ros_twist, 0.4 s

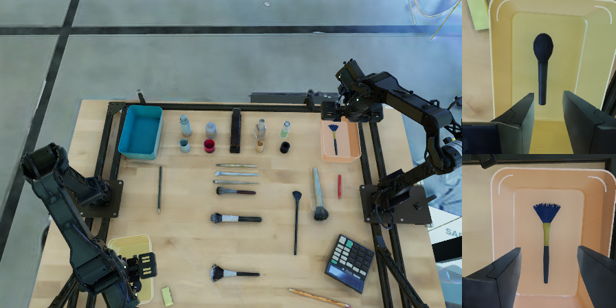R 258 -342 116, 16 -1 -99, -2 -100 0, 43. L -239 311 122, -1 5 -100, -23 97 5, 21. Camera -297 22 1046, 41 1 -91, 2 -100 0

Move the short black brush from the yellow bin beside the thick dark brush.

right_twist: {linear: {x: 0.000, y: 0.000, z: 0.000}, angular: {x: 0.00, y: 0.00, z: 0.00}}
right_gripper: {position: 0.043}
left_twist: {linear: {x: 0.007, y: 0.004, z: -0.061}, angular: {x: 0.02, y: 0.00, z: 0.01}}
left_gripper: {position: 0.021}
